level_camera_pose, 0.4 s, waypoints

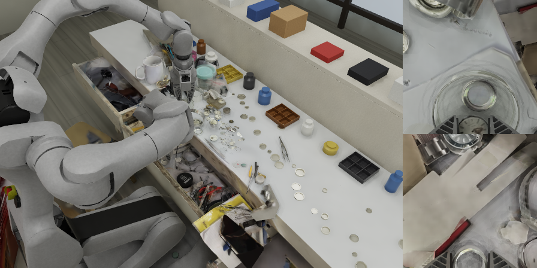R -156 1143 1029, 8 98 19, 93 0 -37, 32. L -74 974 1200, -2 99 14, -99 0 -14, 27. Camera 999, 0 70 72, 100 0 0
R461786507508598519593500463032 L482743550498599514401500486027

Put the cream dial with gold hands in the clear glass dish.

R461786507508598519593500463021 L482743550498599514401500486021
